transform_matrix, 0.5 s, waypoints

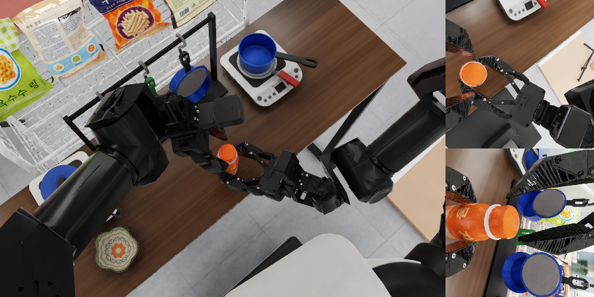R 393 -146 78, 86 35 -37, 37 -93 0, 49. L 384 -145 161, -29 -36 -89, -79 62 0, 55. Camera 174 47 1040, 24 -21 -95, -66 -75 0
right matrix: 0.345 0.374 0.861 0.393 0.141 -0.928 0.346 -0.146 0.928 0.002 -0.373 0.078; gripper: 0.049
left matrix: -0.545 -0.787 -0.289 0.384 -0.698 0.617 -0.364 -0.145 0.464 0.004 -0.886 0.161; gripper: 0.055

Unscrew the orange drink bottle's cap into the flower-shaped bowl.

right matrix: 0.345 0.373 0.861 0.393 0.142 -0.928 0.345 -0.146 0.928 0.003 -0.373 0.077; gripper: 0.006
left matrix: -0.544 -0.788 -0.289 0.382 -0.698 0.616 -0.366 -0.149 0.466 0.003 -0.885 0.152; gripper: 0.048
